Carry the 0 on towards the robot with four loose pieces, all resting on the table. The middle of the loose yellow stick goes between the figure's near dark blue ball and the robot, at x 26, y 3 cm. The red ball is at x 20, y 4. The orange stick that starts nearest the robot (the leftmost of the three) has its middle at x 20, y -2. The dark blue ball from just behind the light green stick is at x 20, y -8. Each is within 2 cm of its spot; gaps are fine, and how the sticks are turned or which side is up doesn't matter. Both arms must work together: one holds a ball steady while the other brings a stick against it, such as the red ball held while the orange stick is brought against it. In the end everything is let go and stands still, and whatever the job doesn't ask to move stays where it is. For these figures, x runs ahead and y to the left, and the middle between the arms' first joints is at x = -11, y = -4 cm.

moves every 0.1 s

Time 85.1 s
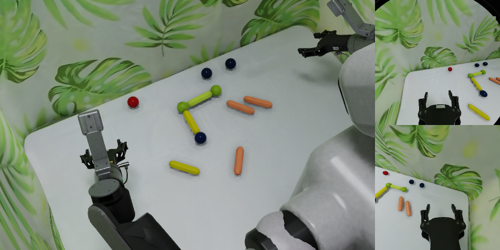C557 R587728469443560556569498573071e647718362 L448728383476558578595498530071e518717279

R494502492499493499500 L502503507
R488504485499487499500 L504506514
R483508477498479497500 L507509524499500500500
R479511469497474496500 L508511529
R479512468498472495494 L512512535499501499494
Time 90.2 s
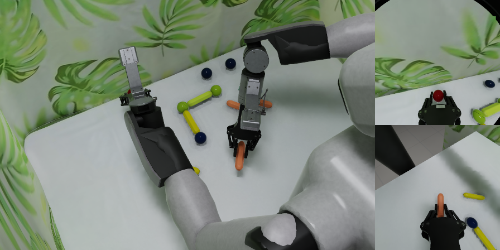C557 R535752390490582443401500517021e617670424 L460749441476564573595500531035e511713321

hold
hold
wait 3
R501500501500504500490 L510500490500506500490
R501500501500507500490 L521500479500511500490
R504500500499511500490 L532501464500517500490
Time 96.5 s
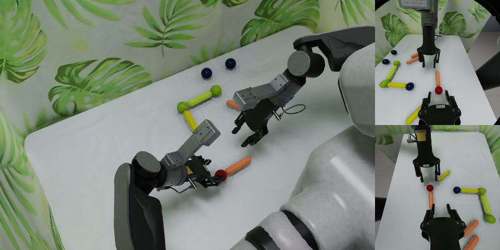C557 R534745402448581475457500590039e647673420 L516748378562570536551499414048e485695273

R488501569501519500507e498510497 L471496514497524509500e467486554
R487501568500519500507e494513497 L473496516497524509500e458465556
R487502562499519500506 L470498514498525511500
R487502563500519500500 L467498512498525512500
R486501564500519501500 L468498512499525512500
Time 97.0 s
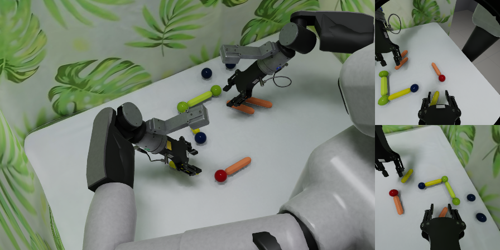C557 R528745437442581494490500600047e642676420 L505747384560580504507500400048e468678301

R486501565500519501500 L467498512500525513500
R487501562500518500505 L470498512501523512500
R487500558500517500505e472511499 L473498511501521510500
R489498545500513501505e476510498 L480498508501516507500
R491501530499509501500 L485498506501511506500
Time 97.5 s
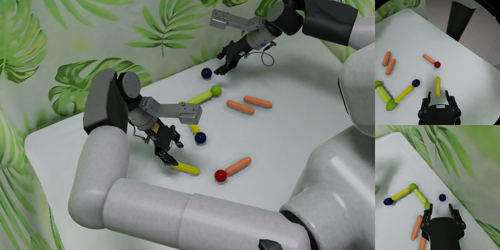C557 R523746465443581511519500598053e631680420 L493747388545588487471501404048e466660322

R496502514500504500500 L492499503500505503500
R497498505 L497500501e501494506
R498498501
R498498500
R498498500
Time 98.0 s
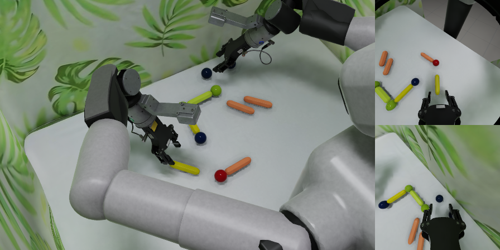C557 R522747467443581512521500598054e629680420 L492747389543589485468500405048e467658324

R498498500
R498498500
hold
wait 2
R494512501 L505512498
R488524502 L510524496
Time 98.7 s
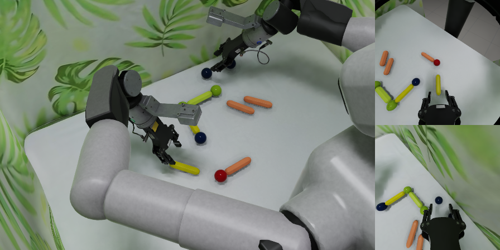C557 R520748468442581513521499598054e627681420 L493750389543589486468501405048e467658325

R486533500 L514531493
R486535500 L515531493e505504509
R488529500 L512526494e504500510
R491523499 L506520494
R496513499499500500469 L502510497500501501461
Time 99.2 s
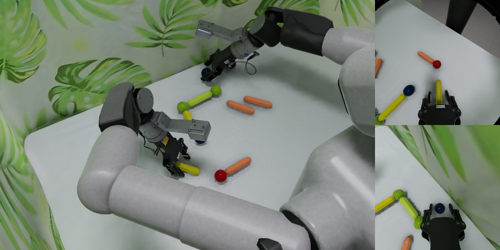C557 R513761469442581513521499598048e616684417 L498762387543589486468500405042e469661328

R500507498499500500469 L501504497499501500461
R501503499499500500480 L501501499499500500473
R501503498499500499489 L500501499500500500489
R501503498500500499489 L500501498500500500489
R501503498500500500489 L500501498500500500489
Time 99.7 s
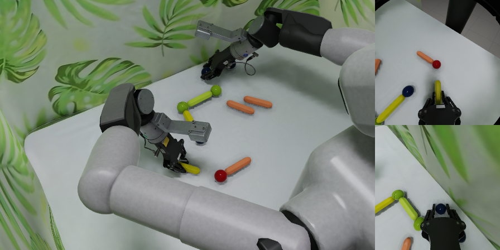C557 R513761470442581513521500598035e615684417 L498762387543589486467500405021e469661328

R503489496 L503488500
R504475494 L505476501
R502467496 L505472504
R500466498 L505474504e497477500
R500479500 L503484502e499483503
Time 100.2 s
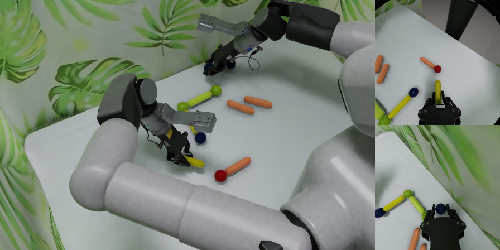C557 R515752466443581512521501598035e621682419 L501753387544589485468500405021e468655327

R499490502e501502499 L498494501
R500497502e499504498
R498499499
R498499499
R499498500
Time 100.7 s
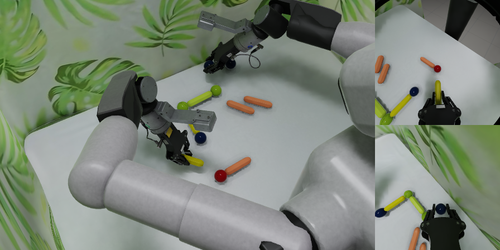C557 R515750467442581513521500598035e623683419 L501752387543589485467500405021e468654327

hold
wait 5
R505500488500497500490 L502502501500504500490
R511500476500495500490 L503503501500509500490
R520501462500492500490 L505505501499514500490
R525501452500489500490 L506506502499517500490e515497527
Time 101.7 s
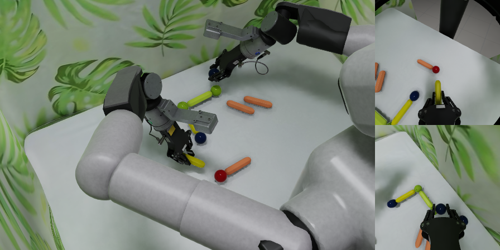C557 R519748455441580508512499599035e631684418 L502753388541589479453500411021e471655332

R528501446499488500490 L508508504500520500490e519496531
R529502444499488500490 L505508504500522502490
R529502443499487500490e538504487 L507508504500522501490
R529502442500487500490e536504486 L509508503500522500490
R528501442499488501490 L508508503500522500490e525502526
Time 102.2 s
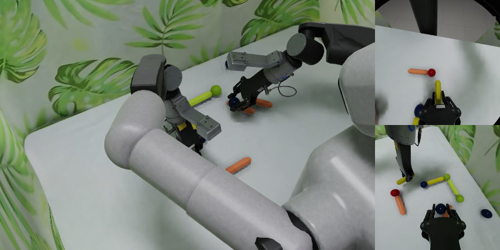C557 R533747427440580494489499599035e650684413 L506757389529589465423501437021e480656346

R529501442499488501490 L509508504500522500490e526501526
R530502443499488500490 L508508505500519502490
R529502442499487500490 L512510507500515501490
R523510452499489500490 L516510507500508500490
R518519460499492500490e512505489 L518509507
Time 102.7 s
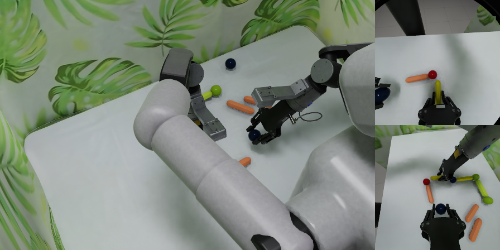C557 R545749401441579481469499595035e662681409 L512761392519589459409500458021e491659355

R509527477499496499490e503512490 L514506507
R502530488 L512503506
R499526497 L506501503
R500522497 L502500501
R500512499
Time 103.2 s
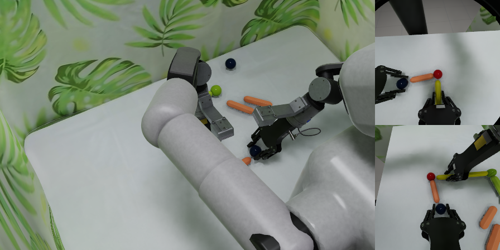C557 R545760397442579479467500594035e662686406 L516762394519589459409500458021e493660356

R501505498
R501502499
R501502499
R501502499
R501502499
R501502499
R501502499
R501502499
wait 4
R501502500500500500516 L500500500500500500516
R501502500500500500516 L500500500500500500515
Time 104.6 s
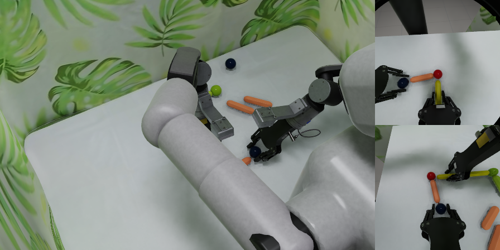C557 R546761396442579479467500594043e662686406 L516762394519589459409500458029e494660356

R500501500500500500512 L500500500500500500511
R498498501
R499498501
R499498501
R499498501
R502488502 L499489502
R505477503 L499477504
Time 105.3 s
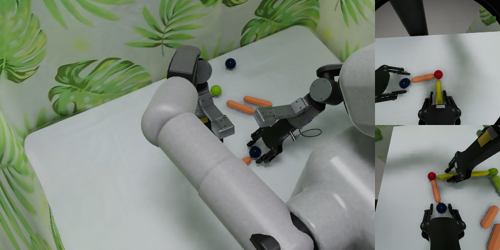C557 R546759396442579479467501594050e663685406 L517759394519589459409500458035e493658357

R509466504501500500508 L495465507500500500516
R511460505501500500508 L493460508500500500516
R509466505500500500511 L493466508501501501522
R507475505501500500507 L495474506501501501514e503477503
R504487503 L497487502500500501508e504486503
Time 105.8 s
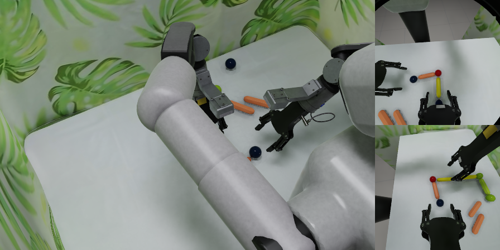C557 R551744398442579480467500594063e668677407 L515743397520589459409501458062e493648357

R501495501 L496496501
hold
hold
hold
hold
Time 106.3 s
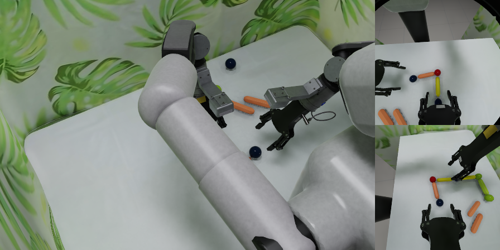C557 R551743398442579480467500594063e668677407 L514743398519589459409500458062e493646357

hold
hold
hold
hold
hold
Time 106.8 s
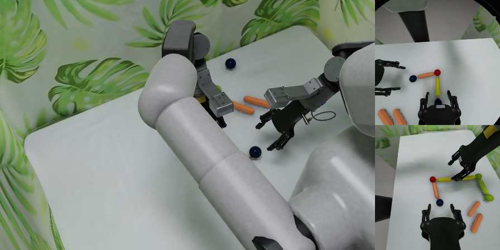C557 R551743398442579480467500594063e668677407 L514743398519589459409500458062e493646357

hold
hold
hold
hold
hold
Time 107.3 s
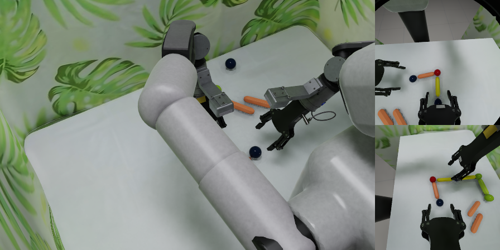C557 R551743398442579480467500594063e668677407 L514743398519589459409500458062e493646357

done
